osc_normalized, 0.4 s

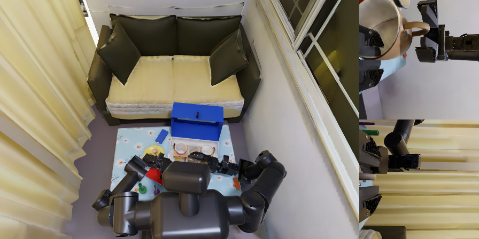R 344 -43 213, 24 96 12, 97 -24 1, 33. L 300 -21 129, -24 -94 -26, -97 25 1, 5. Camera -143 45 1392, 54 -3 -84, -5 -100 1

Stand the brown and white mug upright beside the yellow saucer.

[-0.009, -0.044, 0.051, -0.005, -0.003, 0.002, 0.13, 0.000, -0.001, 0.000, -0.003, -0.003, 0.001, 1.00]
